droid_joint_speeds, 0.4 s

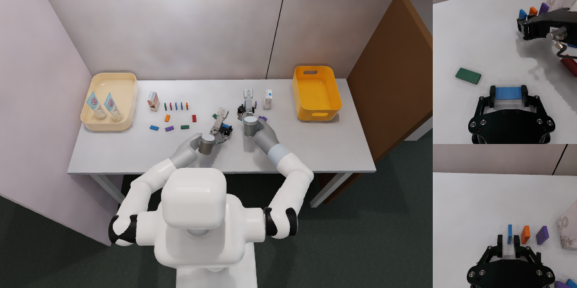R joints 53 28 -67 -65 76 17 -33, 698 -221 38, 87 -2 -50, -2 -100 1, 19. L joints -43 7 64 -73 -59 33 32, 585 -111 21, 74 -39 -55, -47 -88 0, 43. Camera -193 -46 1184, 50 -1 -87, -3 -100 -1

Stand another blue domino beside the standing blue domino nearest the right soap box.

[-0.10, 0.32, 0.09, -0.69, 0.18, 0.17, -0.22, 0.62, -0.11, 0.32, 0.21, -0.21, 0.26, -0.16, -0.47, 1.00]
